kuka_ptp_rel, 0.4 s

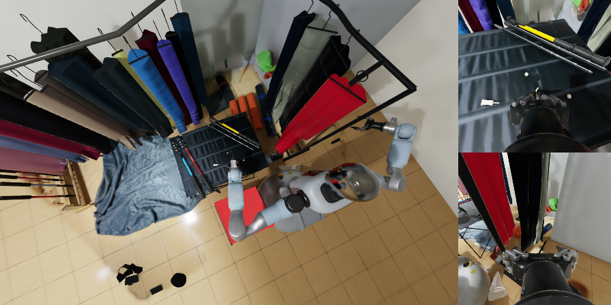R joints -112 40 107 92 30 -25 -80, 294 -580 212, 71 39 -59, 48 -88 0, 104. L joints 158 0 -104 -111 -84 33 -5, 443 379 12, 49 -18 -85, -34 -94 0, 9. Camera 219 509 1412, 21 -9 -97, -42 -91 0

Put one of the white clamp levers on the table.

L: PTP_REL {A1 -3.71, A2 1.10, A3 -3.86, A4 3.34, A5 -2.26, A6 6.43, A7 1.65}
L: GRIP(0.0)
